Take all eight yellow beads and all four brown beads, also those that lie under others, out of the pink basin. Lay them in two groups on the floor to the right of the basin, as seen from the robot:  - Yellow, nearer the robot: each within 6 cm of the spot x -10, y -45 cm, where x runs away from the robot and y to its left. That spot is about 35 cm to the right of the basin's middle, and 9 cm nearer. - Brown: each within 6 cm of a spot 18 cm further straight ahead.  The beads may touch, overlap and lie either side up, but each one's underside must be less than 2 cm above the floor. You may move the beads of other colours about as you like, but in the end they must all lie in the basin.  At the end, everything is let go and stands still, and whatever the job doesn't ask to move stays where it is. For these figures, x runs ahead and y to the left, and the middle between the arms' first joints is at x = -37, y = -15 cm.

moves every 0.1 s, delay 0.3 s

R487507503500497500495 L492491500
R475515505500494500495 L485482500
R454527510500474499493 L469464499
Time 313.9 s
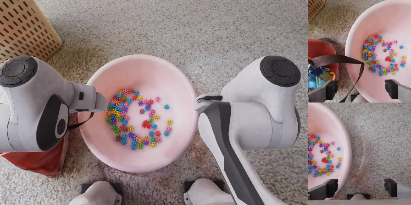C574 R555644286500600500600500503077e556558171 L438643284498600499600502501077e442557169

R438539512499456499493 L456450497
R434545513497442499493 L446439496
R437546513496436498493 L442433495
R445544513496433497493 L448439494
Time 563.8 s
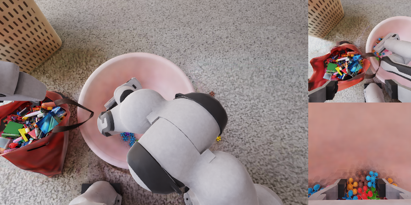C574 R456714325471587539572494569051e512588258 L410611284498600500600502501077e442558168

R500504493497499502511
R503503495496500503508
R506502497495502504500
R509502499494504505500
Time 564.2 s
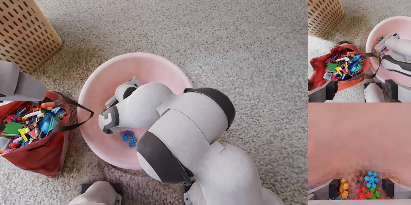C574 R456714326467587536573499569073e516589262 L410611284498600500600502501077e442558168

R511501500494505505500
R514494496495504503500
R516486491496502502500
R513477484500500500500
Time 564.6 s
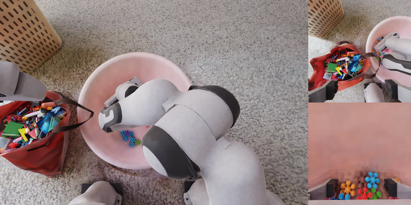C574 R456714326465587535574503567077e519589264 L410611284498600500600502501077e442558168

R510468478503498498500
R508463476505497498495
R506461475506496497495
R506467478504497498493
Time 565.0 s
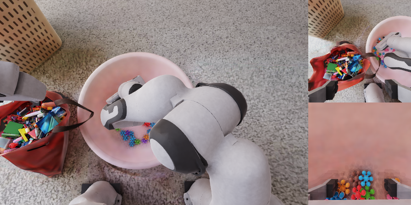C574 R459713327464587535576506565077e522588265 L410611284498600500600502501077e442558168

R507474482503498498493
R508481486501499498493
R508485489501500499493
R507486490500500499493
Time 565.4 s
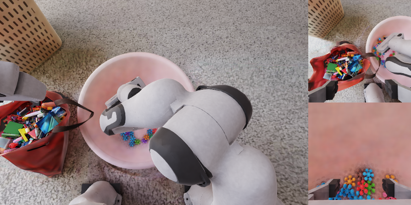C574 R458707324464585538574502567064e522584262 L410611284498600500600502501077e442558168

R506486490500500499493
R505486490500500499496
R504487492500500499493
R502490494500499500505
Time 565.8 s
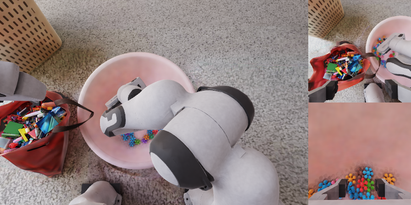C574 R459706323464585538574501567049e522582260 L410611284498600500600502501077e442558168

R501495497
hold
R500504502
R500505503
